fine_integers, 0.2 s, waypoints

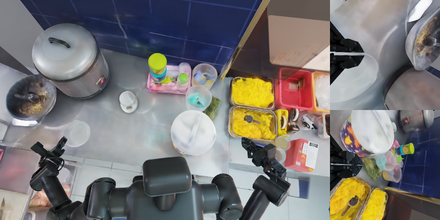R 262 -437 302, 74 32 -59, 38 -92 -2, 0. L 347 633 72, 73 3 -68, 43 -80 42, 6. Camera 67 3 1452, 31 -2 -95, -3 -100 1
26168,-43724,30184,-25865,-4991,-13129,0,34655,63332,7163,25447,8705,11236,594

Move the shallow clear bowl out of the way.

26168,-43724,30184,-25865,-4991,-13129,0,35023,65320,5566,25413,8474,11316,0
